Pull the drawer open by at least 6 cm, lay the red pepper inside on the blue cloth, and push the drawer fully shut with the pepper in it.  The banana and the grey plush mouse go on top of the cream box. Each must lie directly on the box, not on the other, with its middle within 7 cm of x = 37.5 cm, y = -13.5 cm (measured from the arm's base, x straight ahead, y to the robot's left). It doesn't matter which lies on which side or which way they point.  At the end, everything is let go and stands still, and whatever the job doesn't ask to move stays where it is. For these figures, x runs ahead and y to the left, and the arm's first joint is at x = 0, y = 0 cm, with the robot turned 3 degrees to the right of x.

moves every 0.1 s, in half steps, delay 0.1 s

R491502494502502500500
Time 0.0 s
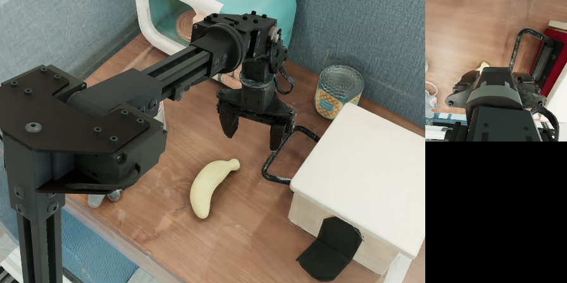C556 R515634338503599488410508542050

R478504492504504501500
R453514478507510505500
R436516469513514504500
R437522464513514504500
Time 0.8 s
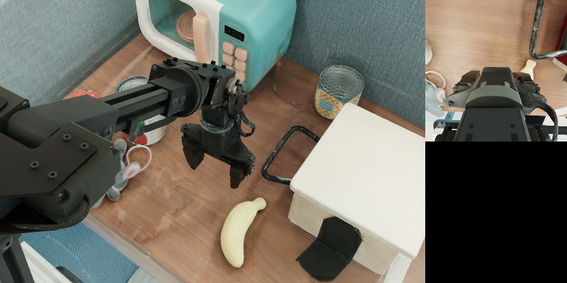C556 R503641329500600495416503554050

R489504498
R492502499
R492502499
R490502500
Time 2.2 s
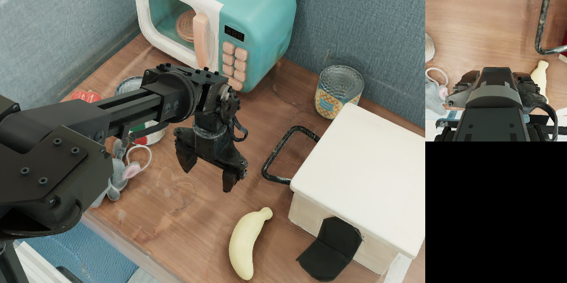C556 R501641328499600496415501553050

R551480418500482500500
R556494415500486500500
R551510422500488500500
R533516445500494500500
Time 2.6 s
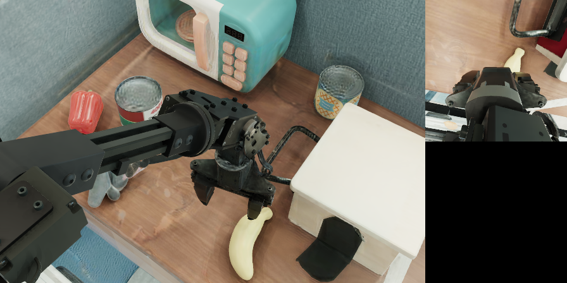C556 R509639315500600496407501538050

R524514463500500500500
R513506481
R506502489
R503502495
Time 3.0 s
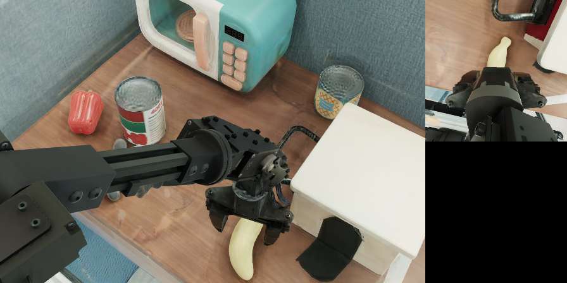C556 R512641309500600497407501535050

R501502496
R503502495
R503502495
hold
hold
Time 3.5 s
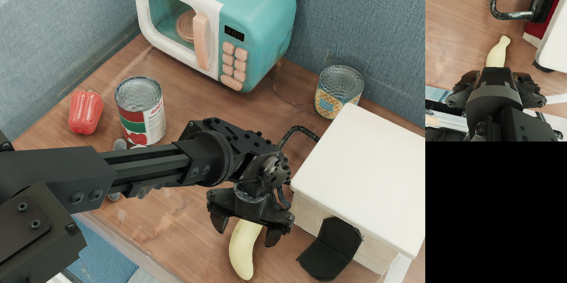C556 R513641309500600497407501536050

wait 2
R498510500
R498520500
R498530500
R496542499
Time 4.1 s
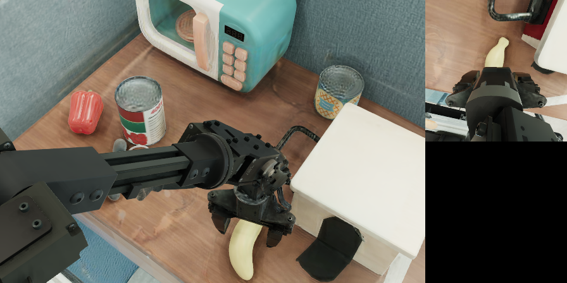C556 R513643309502600498407502536050

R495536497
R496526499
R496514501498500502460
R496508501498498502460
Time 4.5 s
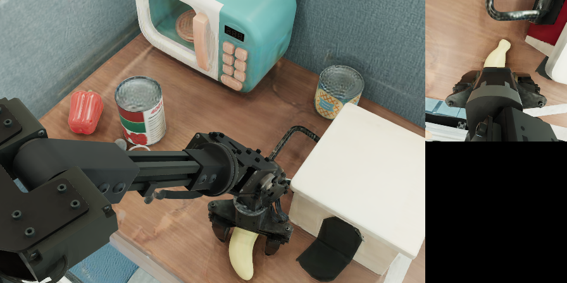C556 R513648309501600498407502536043

R496504499498498502463
R498504498498500502466
R498504500498500500466
R496504501498500500466
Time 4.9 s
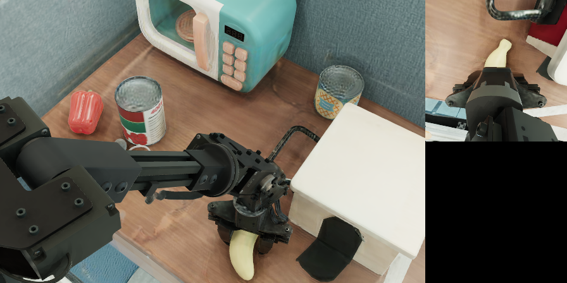C556 R513649309501600498407501536035

R498492498
R500478498
R502456500
R500440500
R507442507505500495490
R510458508505500495490
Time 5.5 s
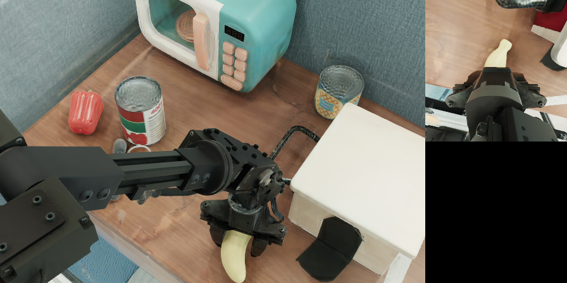C556 R510644306496600494407498536034

R512470510503500495490
R514476512505500493490
R515480514505500493490
R517480513505500493490
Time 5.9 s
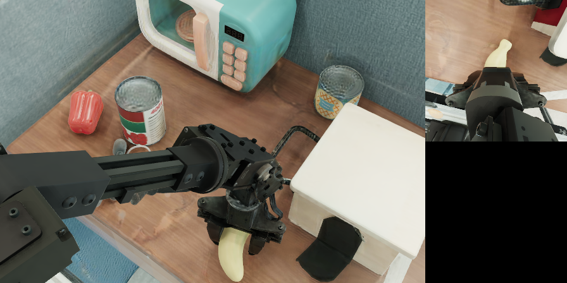C556 R509642306495600494407498535034

R516482511505500493490
R514482512505500493490
R510488508
R507492505
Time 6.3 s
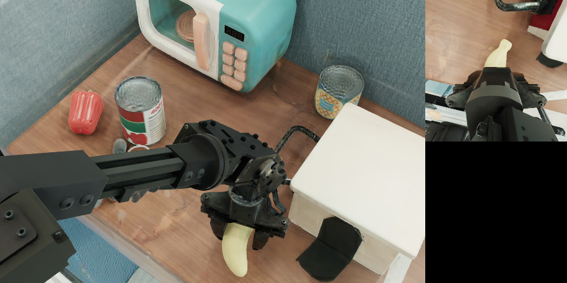C556 R511641307497600495406499535034

R502496502
R500498502
hold
hold
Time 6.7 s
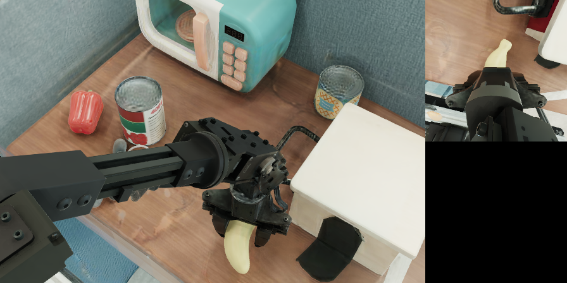C556 R511640308498600496406500535034

R502480502
R505464503
R514424508
R518394509
R547408522
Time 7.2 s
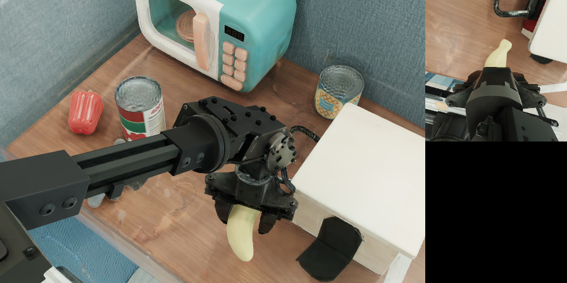C556 R512629309496600495406498535034

R571440532
R595478544
R609514552
R590538541495502507490
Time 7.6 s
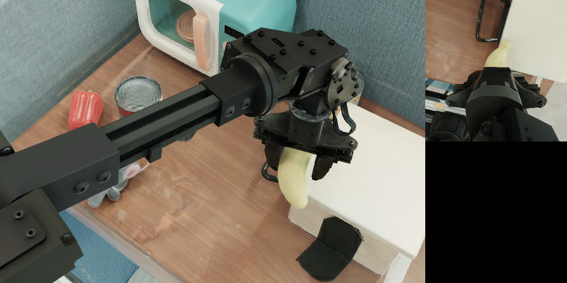C556 R528615317502600499406502535034

R570550530495502507490
R535550514497502505490
R513546504
R500530498496500503516
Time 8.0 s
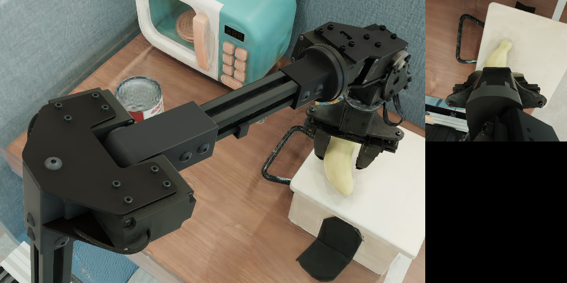C556 R539621323500600498407501536034

R497522496496500503516
R499518496499500504513
R500518498
R499518496
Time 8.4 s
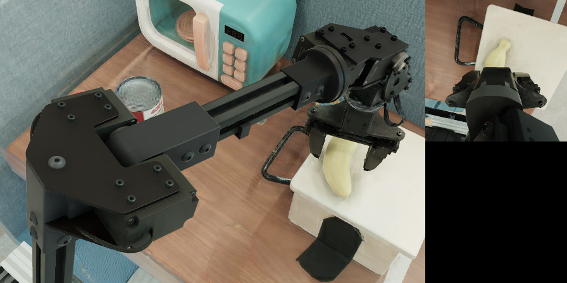C556 R539622323500600498407501536048

R497518494
R499514496
R497508496
R498508498
